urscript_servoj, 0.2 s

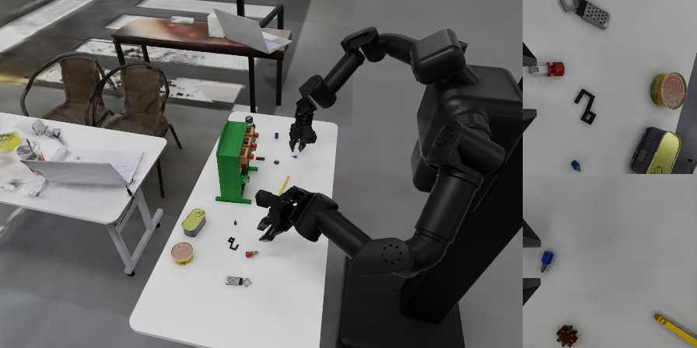R joints -86 -47 123 -94 -7 21 44, 466 -260 58, 11 1 -99, 90 42 11, 28. L joints -25 49 -49 -103 99 15 67, 494 261 91, 56 20 -80, 38 -92 4, 39. Camera 330 950 1042, 17 -70 -69, -97 -24 0
servoj([-1.5057, -0.8136, 2.1486, -1.6358, -0.1245, 0.3721, 0.7680]) # right
rq_move(187) # right
servoj([-0.4405, 0.8490, -0.8516, -1.7990, 1.7318, 0.2703, 1.1774]) # left
rq_move(161) # left

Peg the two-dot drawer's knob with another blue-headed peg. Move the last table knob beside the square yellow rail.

servoj([-1.5320, -0.8015, 2.1939, -1.5324, 0.1402, -0.0155, 0.7948]) # right
rq_move(190) # right
servoj([-0.4717, 0.8280, -0.8462, -1.7137, 1.8017, 0.3229, 1.1742]) # left
rq_move(159) # left
